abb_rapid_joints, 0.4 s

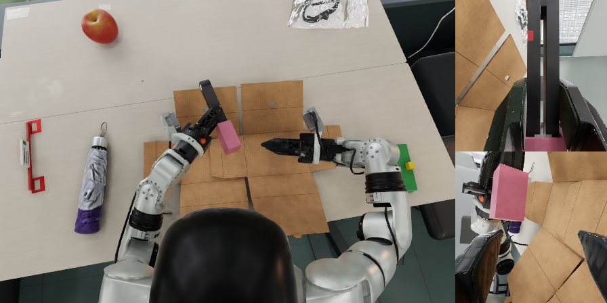R joints -40 -50 12 19 91 78 35, 273 -88 106, 15 96 -25, 22 -28 -93, 63. L joints -20 16 -8 -20 -108 18 33, 344 28 125, 83 -54 -13, 5 -15 99, 22. Camera 76 3 671, 31 0 -95, 0 -100 0
T_ROB_R: MoveAbsJ [-40.2,-50.0,11.7,18.5,90.7,78.0,35.1], vmax, fine, tool0;
T_ROB_R: g_MoveTo 63.3;
T_ROB_L: MoveAbsJ [-19.7,16.2,-7.8,-19.9,-108.3,18.4,33.4], vmax, fine, tool0;
T_ROB_L: g_MoveTo 22.5;

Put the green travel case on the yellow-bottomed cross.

T_ROB_R: MoveAbsJ [-29.2,-63.2,2.0,7.7,96.0,73.4,25.8], vmax, fine, tool0;
T_ROB_R: g_MoveTo 64.3;
T_ROB_L: MoveAbsJ [-37.6,10.5,4.8,0.6,-112.4,49.0,46.9], vmax, fine, tool0;
T_ROB_L: g_MoveTo 0.0;
